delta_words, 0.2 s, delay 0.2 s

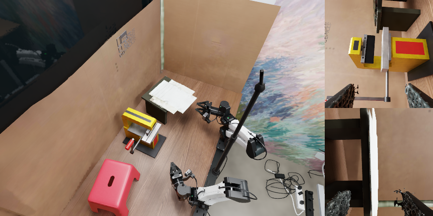R 254 1130 890, -94 1 33, 0 -100 3, 54. L 65 1169 463, -28 2 96, 8 100 0, 54. Camera 1367, 0 79 61, 100 0 0

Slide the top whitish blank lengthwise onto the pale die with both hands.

R left 1 up 12 tipaway 2 ccw 1 close 1 L left 2 up 12 near 1 cw 1 tipleft 3 close 1
